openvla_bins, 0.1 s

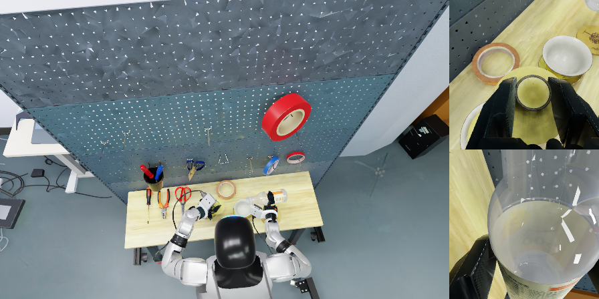R 204 225 1235, 1 -67 75, 13 -74 -66, 63. L -35 250 1205, 64 -18 74, 65 64 -40, 28. Camera 1321, -2 -51 -86

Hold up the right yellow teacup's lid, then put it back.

128 129 130 130 135 124 69 128 128 128 128 128 128 0
